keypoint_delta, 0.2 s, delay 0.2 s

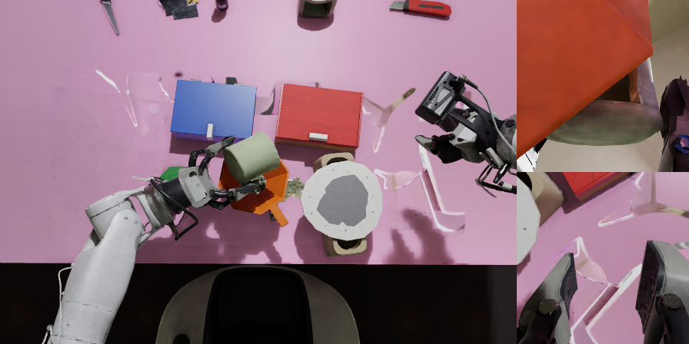R 283 721 199, -46 82 34, 60 0 80, 42. L -27 776 154, 89 -4 44, -44 -22 87, 78. Camera 925, 0 98 17, 100 0 0

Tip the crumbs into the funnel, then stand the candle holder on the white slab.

R500500500498500496503500504 L499497499518506466483488536
